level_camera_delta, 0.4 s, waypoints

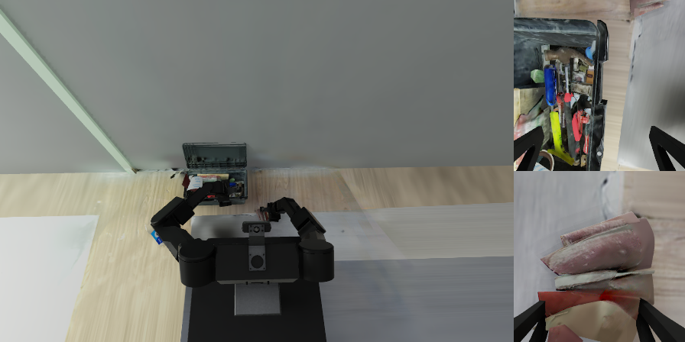R 100 1551 529, -40 91 -2, -5 0 100, 71. L -147 1350 578, 19 96 20, 12 18 -98, 99. Camera 1571, 1 88 48, 100 -2 0

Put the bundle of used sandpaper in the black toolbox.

R513472502500500500529 L574514458496503493501
